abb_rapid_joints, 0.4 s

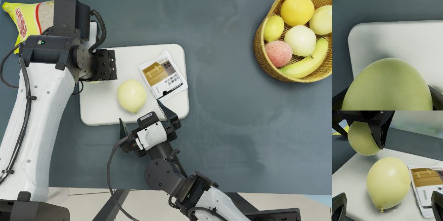R joints 53 102 34 47 27 10, 320 68 92, 86 38 -33, 41 -91 0, 98. L joints -8 121 101 -60 -1 -8, 441 175 83, 17 0 -99, 1 -100 0, 77. Camera 270 20 703, 9 -2 -100, -7 -100 2
T_ROB_R: MoveAbsJ [53.2,102.3,33.8,47.2,27.4,10.2], vmax, fine, tool0;
T_ROB_R: g_MoveTo 98.2;
T_ROB_L: MoveAbsJ [-7.6,120.9,100.6,-60.4,-1.4,-8.0], vmax, fine, tool0;
T_ROB_L: g_MoveTo 76.5;

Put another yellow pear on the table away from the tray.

T_ROB_L: MoveAbsJ [-7.6,119.5,102.9,-62.8,-1.3,-8.0], vmax, fine, tool0;
T_ROB_L: g_MoveTo 70.4;
